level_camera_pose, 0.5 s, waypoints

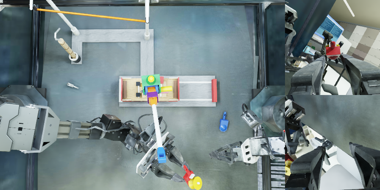R 211 710 -120, -77 63 -13, 64 77 -2, 42. L 101 638 -164, 78 -41 -47, -62 -54 -56, 25. Camera 857, -2 100 8, 100 2 0
R553678220423563487564577498042 L525660209578459453438446444025

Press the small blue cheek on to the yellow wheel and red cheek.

R564693231472590535595532494042 L525660209578459453438446443000
